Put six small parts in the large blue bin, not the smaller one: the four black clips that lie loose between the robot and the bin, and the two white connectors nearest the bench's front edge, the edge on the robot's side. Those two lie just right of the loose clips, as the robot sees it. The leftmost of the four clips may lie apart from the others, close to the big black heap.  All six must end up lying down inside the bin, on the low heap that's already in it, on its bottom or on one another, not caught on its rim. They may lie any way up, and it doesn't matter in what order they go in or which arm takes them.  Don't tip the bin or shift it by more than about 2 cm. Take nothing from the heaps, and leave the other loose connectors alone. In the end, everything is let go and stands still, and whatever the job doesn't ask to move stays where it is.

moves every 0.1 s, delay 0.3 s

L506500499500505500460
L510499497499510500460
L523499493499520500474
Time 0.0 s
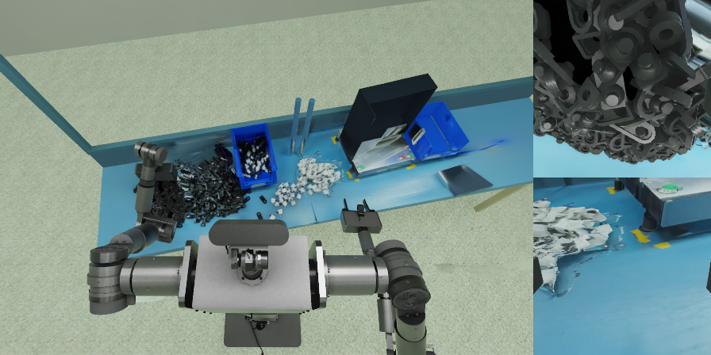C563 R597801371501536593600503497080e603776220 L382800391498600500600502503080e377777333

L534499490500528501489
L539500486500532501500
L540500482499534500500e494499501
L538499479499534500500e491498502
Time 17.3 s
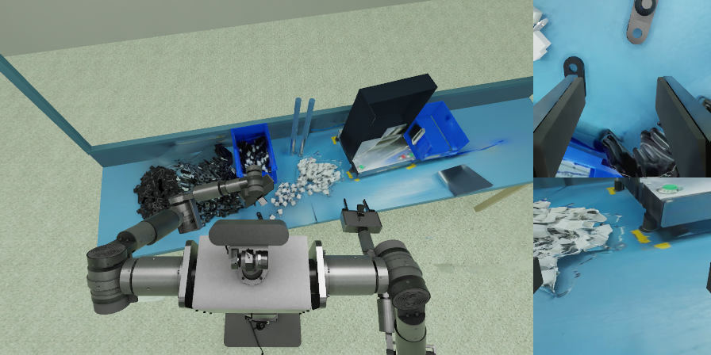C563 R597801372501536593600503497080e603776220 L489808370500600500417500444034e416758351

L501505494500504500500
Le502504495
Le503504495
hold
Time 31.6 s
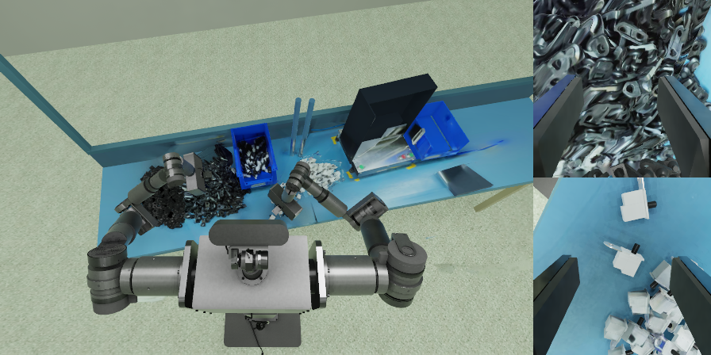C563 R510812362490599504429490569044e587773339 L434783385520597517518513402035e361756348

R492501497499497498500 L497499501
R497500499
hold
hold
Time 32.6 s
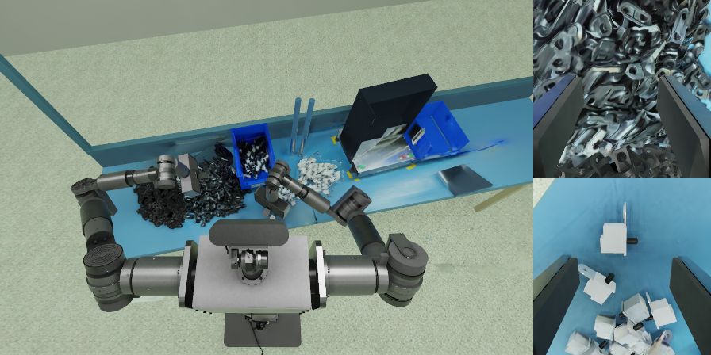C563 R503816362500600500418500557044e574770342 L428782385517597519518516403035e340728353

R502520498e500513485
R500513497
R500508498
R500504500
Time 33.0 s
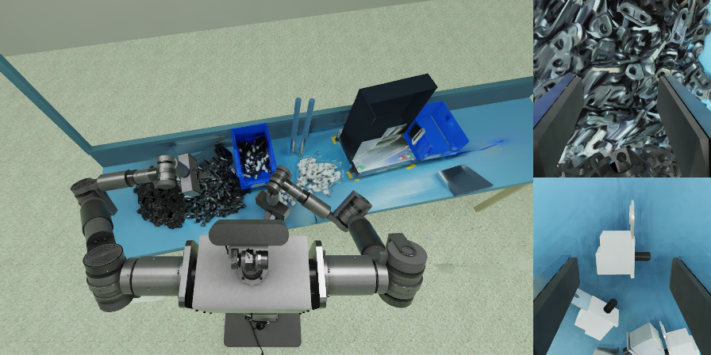C563 R504826362501600500419501558044e575774338 L428782385517597519518516403035e340729353

hold
hold
hold
R500500500500500500460
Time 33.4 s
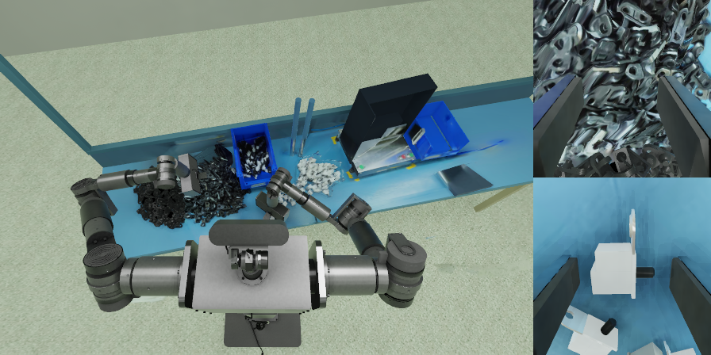C563 R504829362500600499419501559044e575776336 L428782385517597519518516403035e340729353

R500501500500500500460
R500501500500500500474
R500501499500500500474
R500492500500500500474
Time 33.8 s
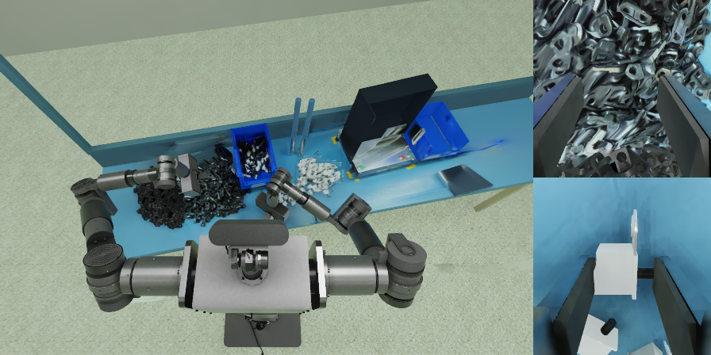C563 R504829362500600499419501559027e575775336 L428782385517597519518516403035e340729353

R500484500
R499466503503506502490
R498450506505512503490
R494448519508517505490
R490449531510521506490e484487510
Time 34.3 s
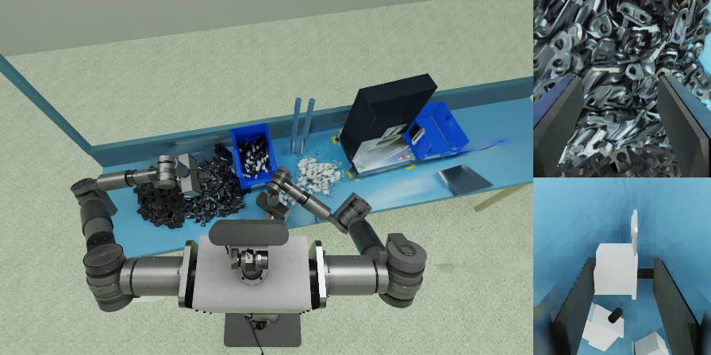C563 R505824361501600500420501560027e575774337 L428782385517597519518516403035e340729353

R488462544509521506490e483486509
R484474553509521507490
R485487557509522506490
R485495558509522506490
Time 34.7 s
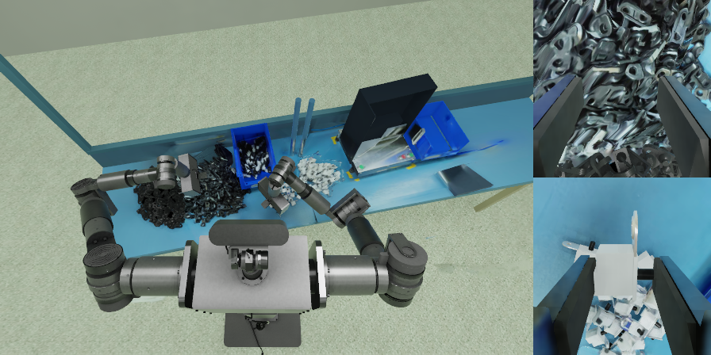C563 R502804371496599512440488579027e570770341 L428782385517597519518516403035e340729353

R486499558508520505490
R486501558507518504490
R486507557503510502490
R486513555e475475509
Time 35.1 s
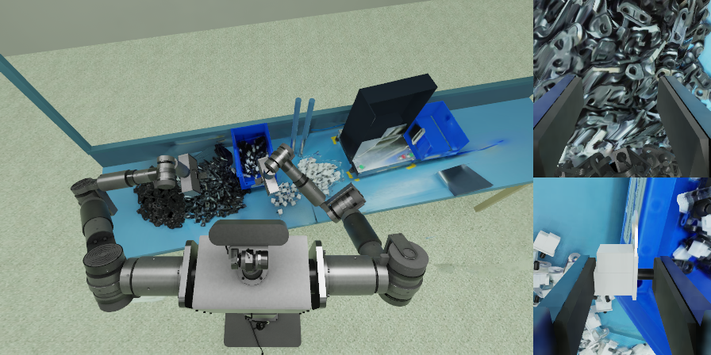C563 R496799397493596528472471591027e564764345 L428782385517597519518516403035e340729353

R490520546e477480505
R490528535
R494527524
R496523515
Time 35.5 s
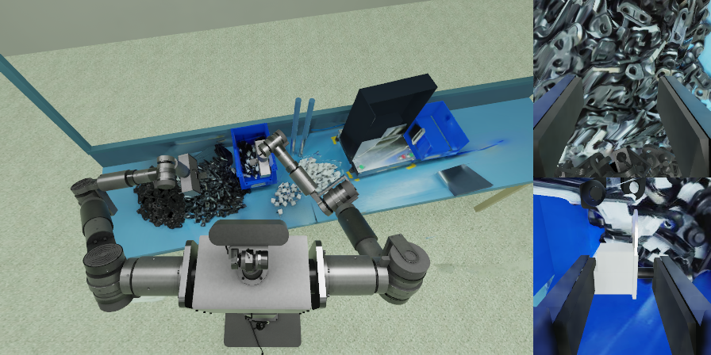C563 R491803422494594533484466593027e556755348 L428782385517597519518516403035e340729353

R498517508
R499510503
R499505502
hold
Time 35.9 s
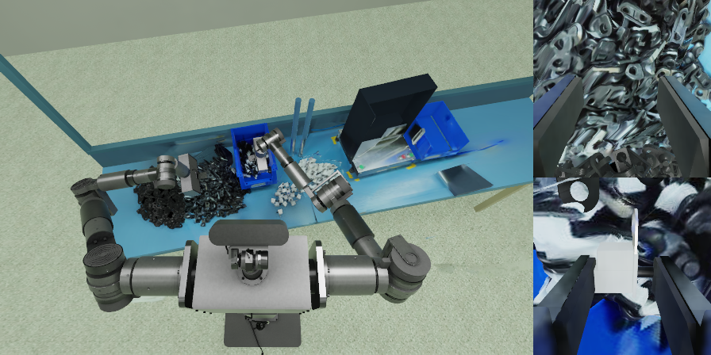C563 R489814431494594533484467593027e550749349 L428782385517597519518516403035e340729353

hold
hold
R500499500501500500517
R500500500501500500517
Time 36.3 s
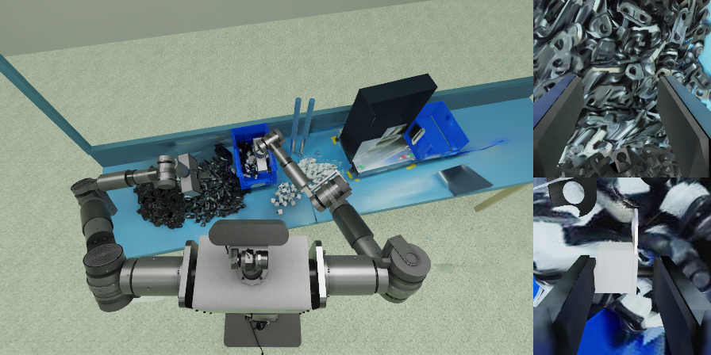C563 R488816432494594533484467593027e548749349 L428782385517597519518516403035e340729353

R500500500500500500509
hold
hold
hold
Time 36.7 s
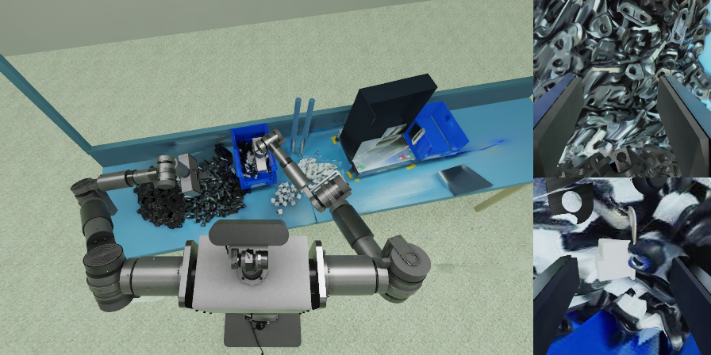C563 R488816432494594533484466593044e549749349 L428782385517597519518516403035e340729353

R501492497
R501484495
R503470484
R505458474
R507462462
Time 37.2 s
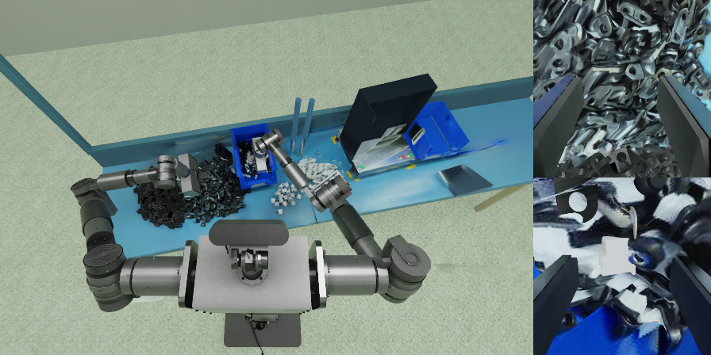C563 R488813431494594533484466593044e549750349 L428782385517597519518516403035e340729353

R509469452
R509483448498511502500e501526480
R509493447495522504500e491523476
R506499444493527506500
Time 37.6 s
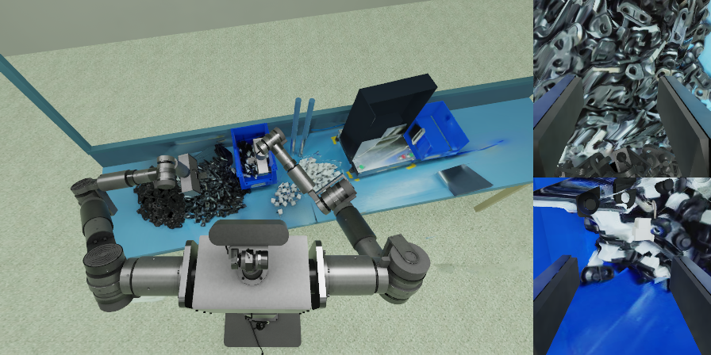C563 R490797417494594533484466593044e554755347 L428782385517597519518516403035e340729353

R507500446493531505500
R509501445492532505500
R510501446492531506500
R521509468492531505500e506514487
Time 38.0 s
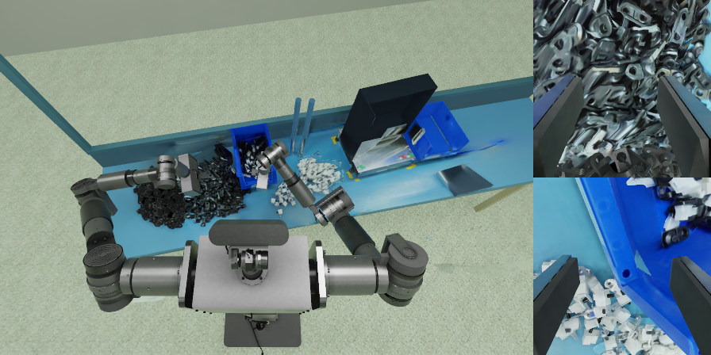C563 R496794395501596527521473594044e553764339 L428782385517597519518516403035e340729353

R531515490492532505500e517512496
R532527491492532504500
R522539480492530505500
R514536477493525504500
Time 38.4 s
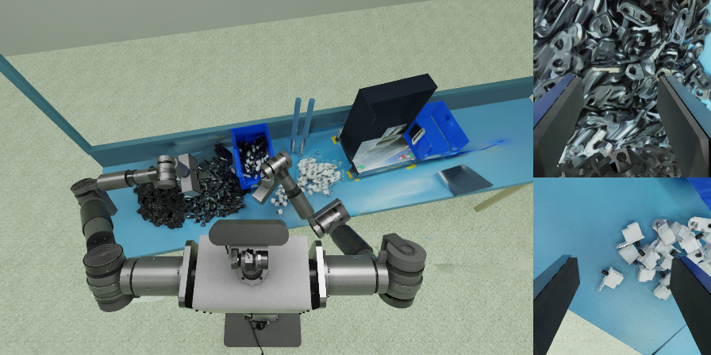C563 R503796377503599514565487575044e550771329 L428782385517597519518516403035e340729353

R510529478494520503500e511517479
R506519485496513502500e512511490
R506512492498507500500
R503505496499503500500
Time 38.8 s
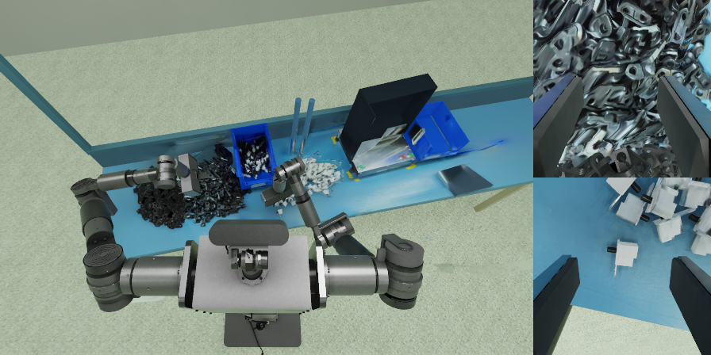C563 R512809371500600503591499541044e554779321 L428782385517597519518516403035e340729353

R501502498
hold
hold
hold
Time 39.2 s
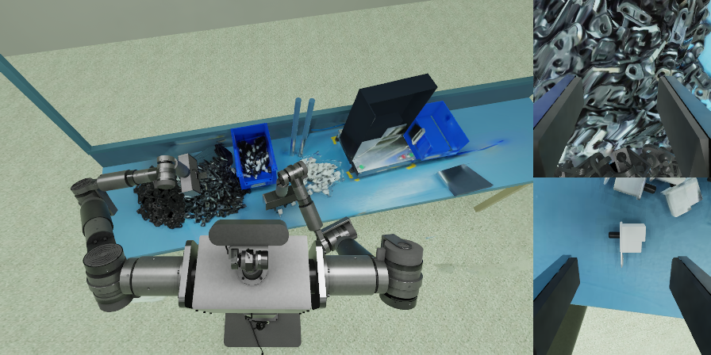C563 R513814368499600500595501532044e557781318 L428782385517597519518516403035e340729353

hold
R500508501
R501516502
R502524501499499500500
R502529500e514507496
R502525499e514506498
R503520500
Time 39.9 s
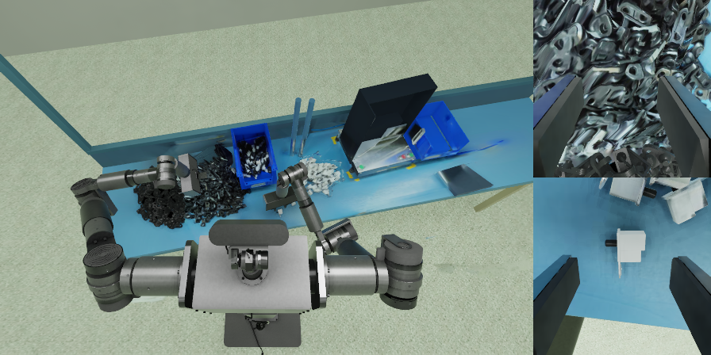C563 R513818369498600501595501532044e558783317 L428782385517597519518516403035e340729353

R501513500
R501508499
R500503499
Re505500503
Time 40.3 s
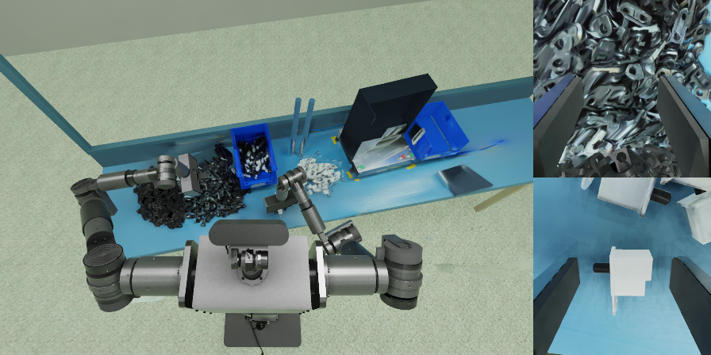C563 R514828369498600500595501533044e562785315 L428782385517597519518516403035e340729353

Re505500503
R502500501
hold
hold
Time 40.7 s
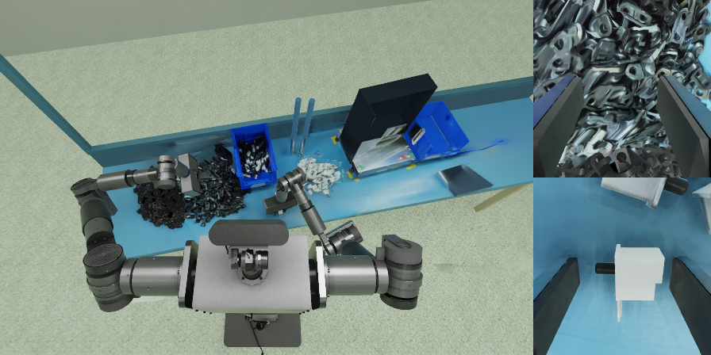C563 R513829368498600499595502533044e563785315 L428782385517597519518516403035e340729353

hold
hold
R500500500500499500460
R500500501500499500460
R500500501500500500474
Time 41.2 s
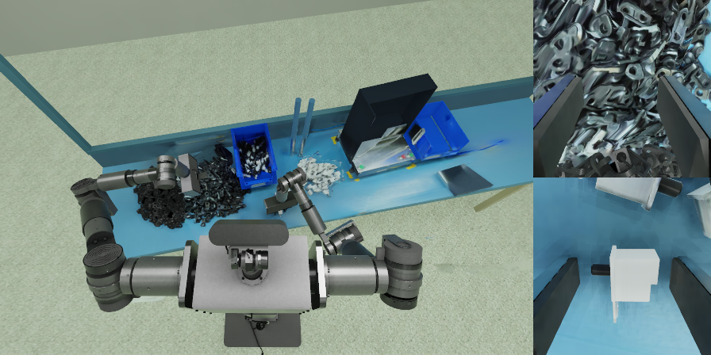C563 R514829368498600500595502533044e563785315 L428782385517597519518516403035e340729353

R500500500500500500474
R500500500500500500474
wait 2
R500491500
R500482500
R499463501
R498446501
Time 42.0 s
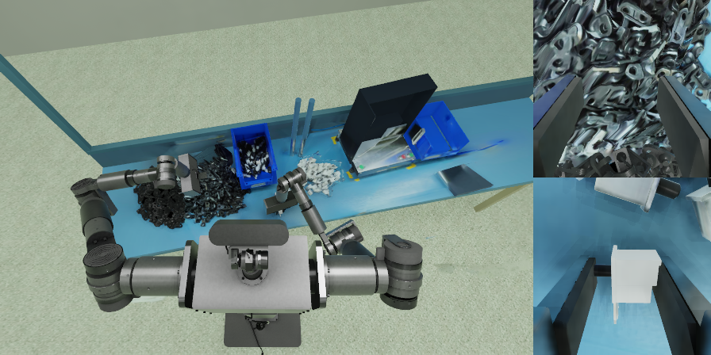C563 R514829368499600500594501533027e563785316 L428782385517597519518516403035e340729353

R492438505504487499490
R488437506506475498490e495470543
R472454516507470497490e492466543
R460472528508467497490
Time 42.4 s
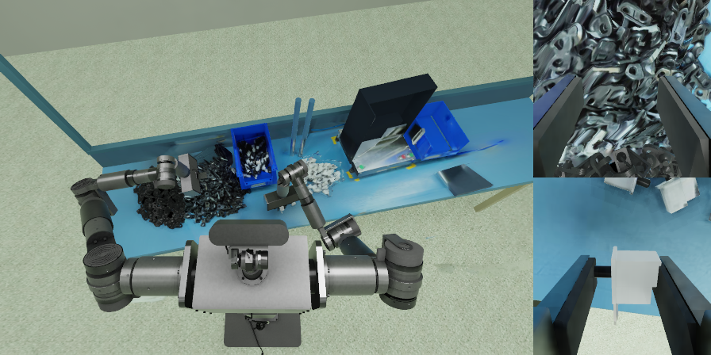C563 R514812368500600499593500537027e561780323 L428782385517597519518516403035e340729353

R465485543507467497490
R474494556507468496490
R484498562507469496490
R489499564507468496490
